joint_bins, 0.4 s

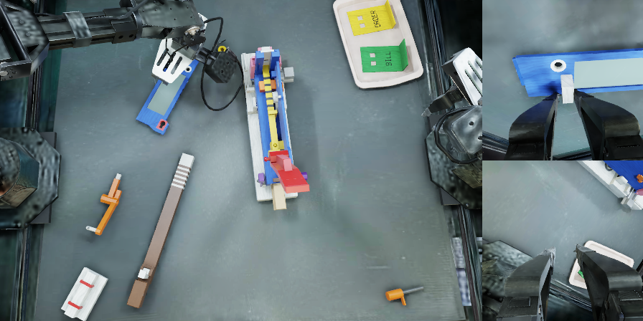R joints -6 -54 44 2 76 -44, 17 -297 222, 2 41 -91, 78 56 27, 18. L joints 28 25 7 14 68 49, 234 144 26, 12 24 -96, -88 47 1, 11. Camera -199 8 874, 24 0 -97, -4 -100 -1

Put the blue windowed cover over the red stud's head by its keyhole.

122 148 116 133 130 163 78 128 107 118 124 142 130 0
